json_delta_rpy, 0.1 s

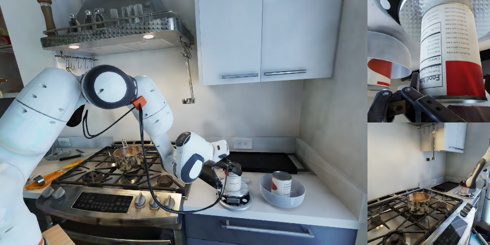R 713 -256 121, 71 -25 -65, 33 94 0, 87. Camera -2 -563 566, 75 61 -25, 61 -79 -7

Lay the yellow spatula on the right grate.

{"arm": {"position": {"x": -4.5, "y": 1.9, "z": 13.1}, "grip": 1.00}}
